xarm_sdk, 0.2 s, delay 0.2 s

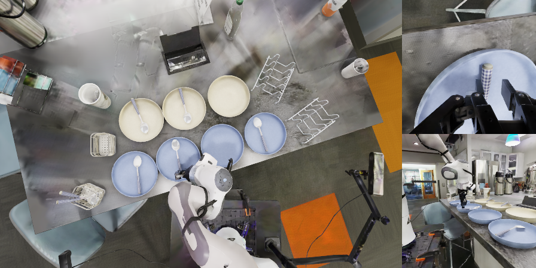R 361 235 47, -2 41 -91, -20 89 40, 30. Camera 450 206 988, 10 -6 -99, 2 -100 6
arm.set_servo_cartesian([361.0, 234.6, 47.0, 156.3, 3.7, -168.9])
arm.set_gripper_position(289)

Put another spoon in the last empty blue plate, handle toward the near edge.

arm.set_servo_cartesian([351.8, 248.1, 107.4, 152.7, -5.0, -175.3])
arm.set_gripper_position(288)
